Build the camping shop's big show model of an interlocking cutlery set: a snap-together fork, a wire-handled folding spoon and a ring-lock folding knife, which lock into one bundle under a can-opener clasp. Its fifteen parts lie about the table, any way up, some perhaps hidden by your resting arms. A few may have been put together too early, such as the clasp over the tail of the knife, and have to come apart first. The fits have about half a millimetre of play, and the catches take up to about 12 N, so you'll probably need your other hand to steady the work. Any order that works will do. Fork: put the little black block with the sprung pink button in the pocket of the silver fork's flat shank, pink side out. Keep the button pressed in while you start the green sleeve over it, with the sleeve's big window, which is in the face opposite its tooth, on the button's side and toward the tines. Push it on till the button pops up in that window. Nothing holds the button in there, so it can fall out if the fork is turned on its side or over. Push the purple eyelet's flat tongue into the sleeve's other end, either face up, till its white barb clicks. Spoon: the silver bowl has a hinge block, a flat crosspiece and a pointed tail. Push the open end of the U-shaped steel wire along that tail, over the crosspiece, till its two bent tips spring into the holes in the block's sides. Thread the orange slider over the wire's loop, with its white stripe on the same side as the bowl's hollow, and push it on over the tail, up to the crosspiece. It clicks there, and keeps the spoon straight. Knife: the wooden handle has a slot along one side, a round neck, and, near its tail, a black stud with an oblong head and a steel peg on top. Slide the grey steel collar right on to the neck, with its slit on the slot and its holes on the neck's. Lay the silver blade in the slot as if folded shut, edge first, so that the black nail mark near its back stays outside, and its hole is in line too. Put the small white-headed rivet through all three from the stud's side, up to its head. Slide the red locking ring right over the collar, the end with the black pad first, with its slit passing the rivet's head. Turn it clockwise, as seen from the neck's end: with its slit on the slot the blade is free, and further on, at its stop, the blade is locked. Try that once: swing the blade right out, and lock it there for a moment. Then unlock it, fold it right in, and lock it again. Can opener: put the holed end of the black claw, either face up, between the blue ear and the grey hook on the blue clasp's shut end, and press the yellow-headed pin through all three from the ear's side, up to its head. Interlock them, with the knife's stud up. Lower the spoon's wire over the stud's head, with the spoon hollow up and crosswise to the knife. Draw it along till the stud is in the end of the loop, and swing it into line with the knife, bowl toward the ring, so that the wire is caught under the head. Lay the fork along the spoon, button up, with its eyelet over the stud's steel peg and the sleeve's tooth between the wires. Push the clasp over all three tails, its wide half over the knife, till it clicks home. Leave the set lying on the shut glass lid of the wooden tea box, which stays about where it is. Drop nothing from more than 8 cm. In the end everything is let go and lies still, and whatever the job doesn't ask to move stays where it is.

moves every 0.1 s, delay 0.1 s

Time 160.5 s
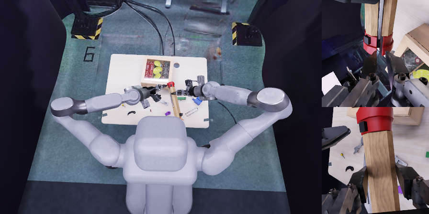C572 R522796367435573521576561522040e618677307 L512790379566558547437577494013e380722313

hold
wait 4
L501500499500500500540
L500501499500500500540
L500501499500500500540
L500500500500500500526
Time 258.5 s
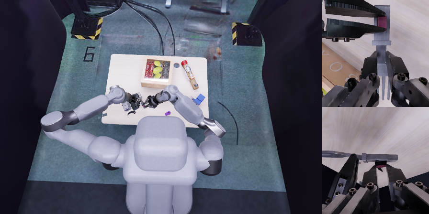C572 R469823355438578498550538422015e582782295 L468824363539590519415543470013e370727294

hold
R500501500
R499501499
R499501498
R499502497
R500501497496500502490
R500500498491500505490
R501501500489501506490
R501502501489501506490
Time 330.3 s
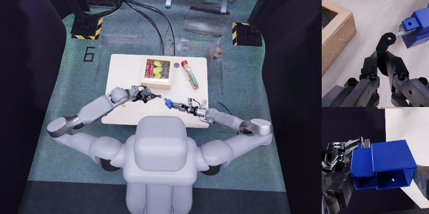C572 R515811353405510529511599504074e630737288 L494805366571566524536495407013e372740290

R493500497497501503490 L504502496
R493500497497501503490 L504502496e499495504
R495500498 L503501497e499493504
R496500498498500502490 L501500498
R496500499 L501500498
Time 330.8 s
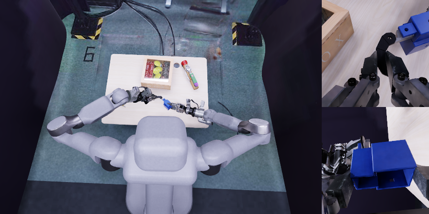C572 R513811353405507530508600501074e629739289 L496806365572566524536495407013e372739291

R497500499 L501500498
R498500499 L501499498
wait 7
L502502499500501499490
L503504498501500499490
L502505499
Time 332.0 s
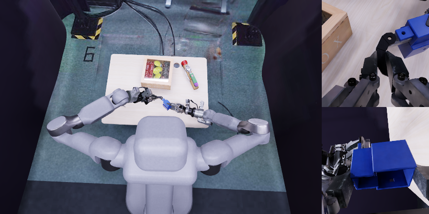C572 R512811352405507529507600500074e629740289 L497806364572565524536495407013e372739291

L503502498
L503500499
L502500498
L502500498e499494503
L502500498e499493504
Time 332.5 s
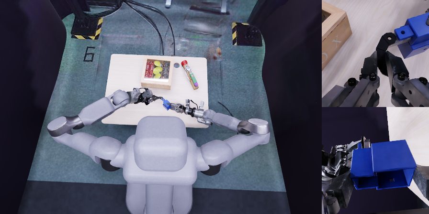C572 R512811352405507529507600500074e629740289 L497807363572564525536495407013e372740291

L501500498
L502500498
L502500499
hold
hold
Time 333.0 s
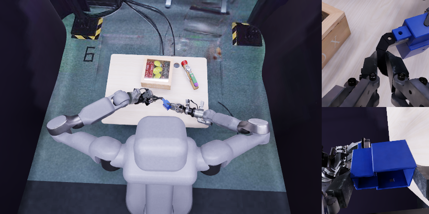C572 R512811352405507529507600500074e629740289 L498807363572564525536496407013e372738292

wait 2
L502500497
L504500496
L505500494
L504500495
L504500495
L505500494
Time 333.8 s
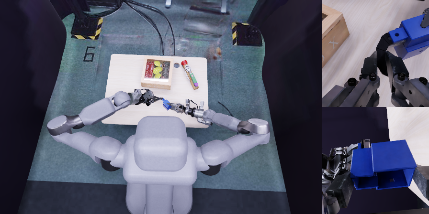C572 R512811352405507529507600500074e629740289 L499807362572565525536496407013e372739292

L505500494e499495503
L504500495e499494503
L503500495
L502500496
L501500497
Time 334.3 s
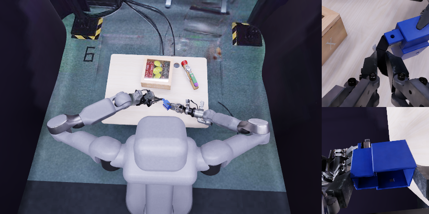C572 R512811352405507529507600500074e629740289 L500807361572565525536496407013e372738293

L501500498
hold
hold
hold
hold
L501500498
L501500498
L500500498
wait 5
L500500499500500500514
L500500499500500500514
L500500500500500500512
L499500504501500500505
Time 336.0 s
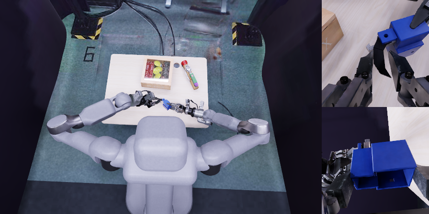C572 R512811352405507529507600500074e629740289 L501807359573564524535495407023e372737293

L498500504
L497500505
L497500505
L497500505
L497500505
L488491501
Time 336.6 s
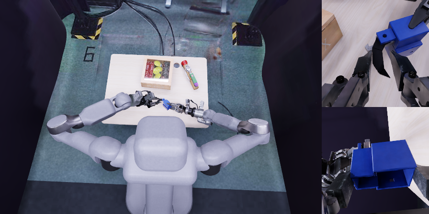C572 R512811352405507529507600500074e629740289 L501807359573564524535495406025e371736291

L479482496501501500500
L472481496501506501500
L468487498501511502500
L463491503502511503500
L461497507502510503500
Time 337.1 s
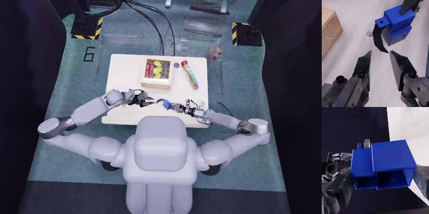C572 R512811352405507529507600500074e629740289 L487801356574566514522497402025e367729286

L462502507501511503500
L461505508501511504500
L475503508501506503500
L475505508500506502500
L470508504500511502500
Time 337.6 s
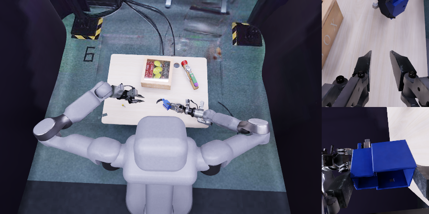C572 R512811352405507529507600500074e629740289 L473802358573569503506499400025e366725285

L462510510501511503500e503507506
L477506508501506502500e502507503
L479506509501505501500
L473509506501510502500
L464512510501511503500
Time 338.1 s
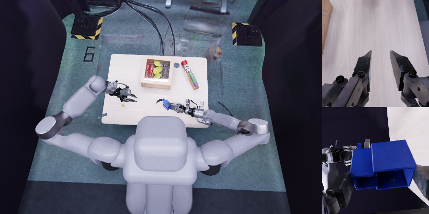C572 R512811352405507529507600500074e629740289 L459806359570571491487500401025e367727288

L477508508500506502500
L477510508500506502500
L473513506501511503500
L466516509501511503500
L478509507500506502500
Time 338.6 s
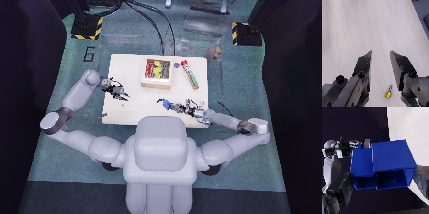C572 R512811352405507529507600500074e629740289 L444812363563574478467500406025e371730295

L478512506500506502500
L474516505501511502500
L468520507501511503500
L479512507500506502500e507495516
L483515504500506502500e508494517
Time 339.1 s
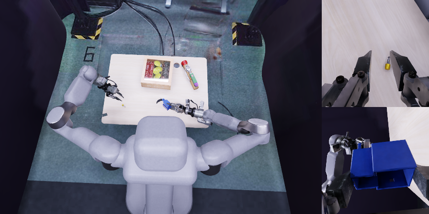C572 R512811352405507529507600500074e629740289 L433819365557577470454500411025e375732302

L481520502501510503500
L481522501500509503500
L484517502500507502500
L489510502500504502500
L496509500500502502500
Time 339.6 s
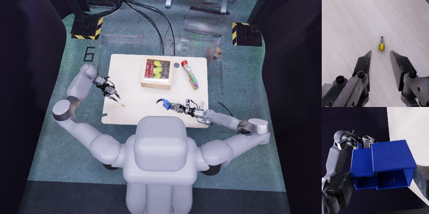C572 R512811352405507529507600500074e629740289 L425827365550579463442499419025e379730310

L502510498500502501500
L504511496500503500500e504495507
L503509497e504493508
L501507498
L502505499500501501500
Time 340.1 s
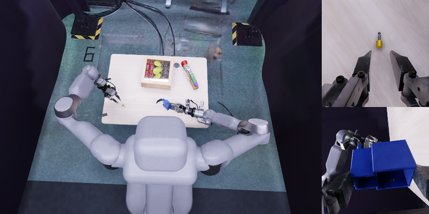C572 R512811352405507529507600500074e629740289 L425832364547579462439498421025e381729312

L503505499
L503506498500502500500
L503506498
L502504499e503495506
Le502494505
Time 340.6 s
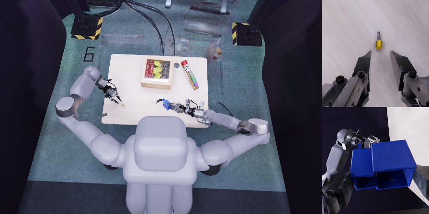C572 R512811352405507529507600500074e629740289 L426834363546580461438498422025e382729313

hold
hold
hold
L502499501
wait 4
L504505498
L506509496
L505509495
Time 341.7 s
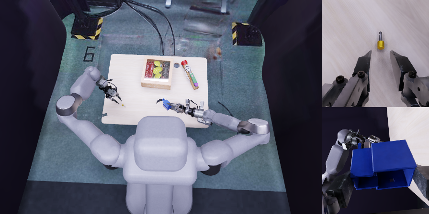C572 R512811352405507529507600500074e629740289 L427835363547580462438498422025e382728314

L504507495
L503507496
L503507495e503499504
L502506496e503498505
L502505497
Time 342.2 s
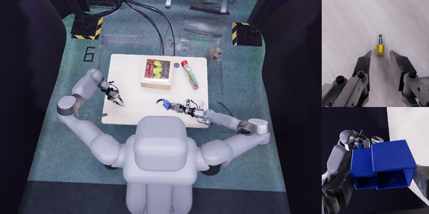C572 R512811352405507529507600500074e629740289 L429839361546580461438498422025e383729314

L503505498
L503505498
L502504497
L501503497
L500502498
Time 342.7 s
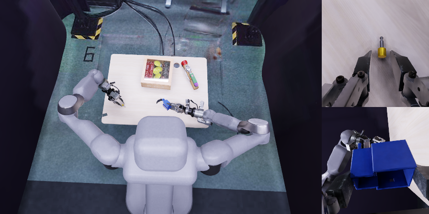C572 R512811352405507529507600500074e629740289 L430840361547580461438498422025e383729315

L499502498
L499501499
L499501499
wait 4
L499501499500501500474
L499501500500501500474
L500500500500500500483
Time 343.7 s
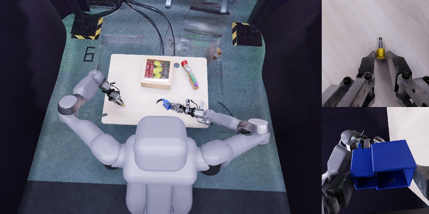C572 R512811352405507529507600500074e629740289 L430841360546580461437498422014e383729315

L500500500500500500491
L500500501500500500491
L499500501500500500491
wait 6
L501487500501501501491
L501474500502502501491
L509465501509506502491
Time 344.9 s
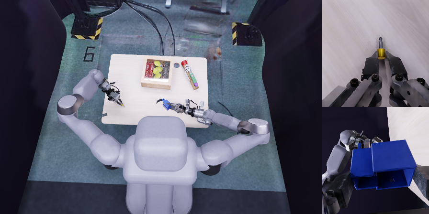C572 R512811352405507529507600500074e629740289 L430838360545580461437498423010e382727314

L516465502515509503491
L529464500516512502491
L533467499516512503491
L535469499517512503491
L535470499517512503491
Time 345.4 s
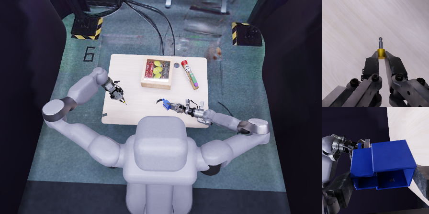C572 R512811352405507529507600500074e629740289 L437823361533591476425510435010e374717305

L536472498516512503491
L536473498516512503491
L536474498516512504491e497501495
L537475499516512504491e499503498
L539476498516512503491
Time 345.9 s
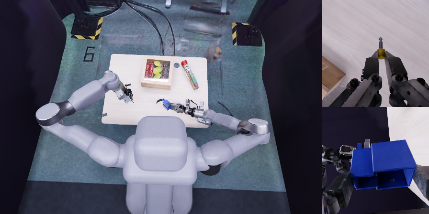C572 R512811352405507529507600500074e629740289 L454810361522597501412521457010e371714302

L538478497516512503491
L538478497516512503491
L537479497516512504491
L525486497510508502491
L525487497509507502491e506506510
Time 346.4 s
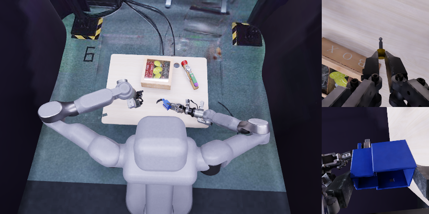C572 R512811352405507529507600500074e629740289 L469802360519596521405523478010e374714305

L528484502514508503491
L527488496509508501491
L524489495509508502491
L528486500514509504491
L525491495509508502491
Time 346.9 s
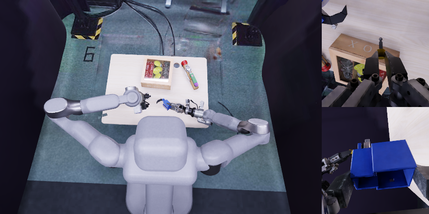C572 R512811352405507529507600500074e629740289 L480796361517591538402521494010e378716312

L525492495508507503491
L529489500513508504491
L525492495509508502491
L523496495509508503491
L528494500512508504491
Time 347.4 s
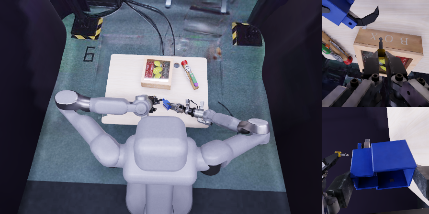C572 R512811352405507529507600500074e629740289 L493791360519583552402516511010e388717323

L525498494508507502491
L518503496507506502491e520493517
L517507498508506503491e523492518
L516507498508506503491
L512506499506504502491
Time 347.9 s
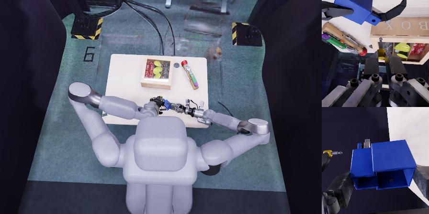C572 R512811352405507529507600500074e629740289 L504791360522574563403508524010e400716332

L507505498503503501491
L503506499e509491507
L501507500501501501491e509489507
L501506501
L501506501502501500491
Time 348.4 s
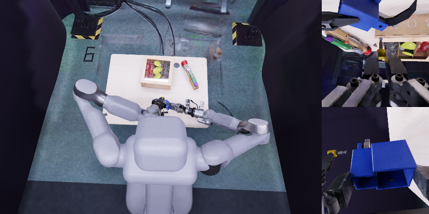C572 R512811352405507529507600500074e629740289 L507795359523572566404505528010e405715336

L501506500
L500506498e508491505
L501503500e509488506
L500502502
L499502501
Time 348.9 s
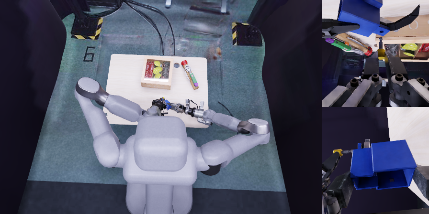C572 R512811352405507529507600500074e629740289 L507797359524571567404505529010e408713337

hold
hold
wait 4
L500502499
L500504498500499501491
L500505498e509495505
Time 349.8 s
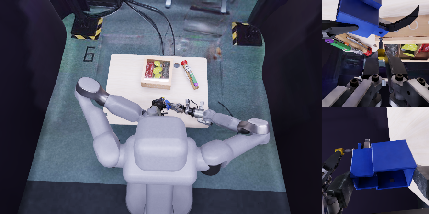C572 R512811352405507529507600500074e629740289 L507798359524570567404505528010e408713338

L501503499e508492505
L500502501
L500503500
L500503500
L501503499
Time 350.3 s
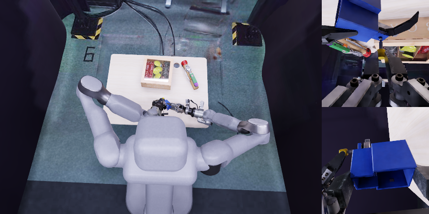C572 R512811352405507529507600500074e629740289 L507799359523571567404504528010e411712339

L501502500e506494503
L501503500e506493503
hold
hold
hold
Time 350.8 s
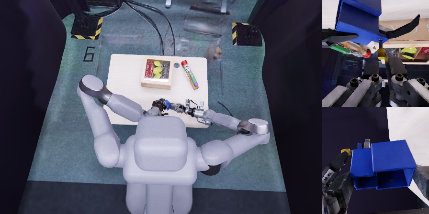C572 R512811352405507529507600500074e629740289 L507800359523571567404504528010e412711340

hold
L500502500
L500503500
R500499501 L500505499
R499498501 L500507499
R499497501 L500507499
R499495501 L500507499
R498494500 L499508498
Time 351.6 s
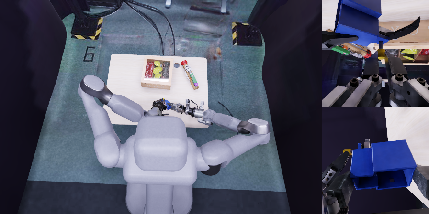C572 R512812353405508530508600499074e629739289 L508802359523570567404505528010e413712340

R497493500 L499508498
R497493500 L498508498
R496492500 L498506498
R495488501501499503490 L497507497
R493485502502499504490 L496509496
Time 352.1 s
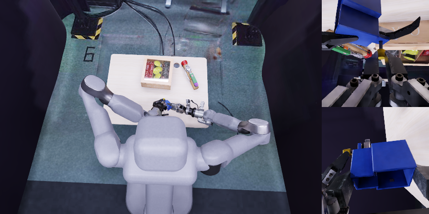C572 R513813353405509530509600499074e629739289 L508803359524570568404505528010e414712340

R493484502502499504490 L496509496498500502491
R493484502502499504490 L496509496498500502491
R493484502502499504490 L496508496
R494486502501499504490 L496507497
R494488501501499504490 L497505498
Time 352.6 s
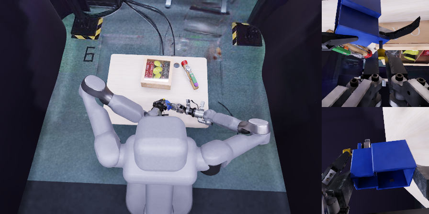C572 R513813352405509530509600499074e629739289 L508803359524570568404505529010e414713340

R495490500501500503490 L497504498
R496490500501500503490 L497504498
R496491500 L498503498
R497493499 L498503499
R497493500 L498503499
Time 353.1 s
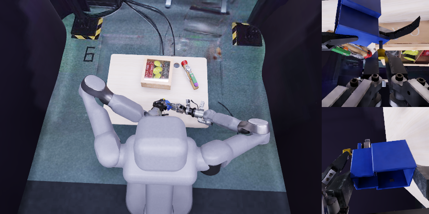C572 R513813353405509530509600499074e629740289 L508803359523570567404505529010e414712340

R496493500 L497503499
R496493500 L497503499
R497492500 L498503499
R497492500 L498503499
R497493500 L498503499
R497493500 L498503499
R497492500 L498503499
R496493500 L497497499500500500490
R496493500 L497491499
R497494500 L497487499
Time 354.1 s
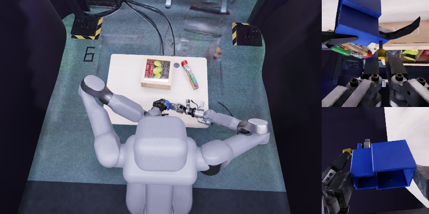C572 R512812352405507529507600499074e629740289 L507802359523570567404504529010e413711340

R499497500 L499485500
L500490500
L500495500
hold
hold
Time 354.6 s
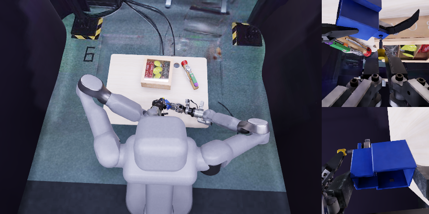C572 R511811352405506529506600500074e629740289 L507798359523570567404504528010e412709340

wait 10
L501501500
L501502500500499501491
L501503500
L502503500
L500503500e505495502
L500503500e505494502
L500503500
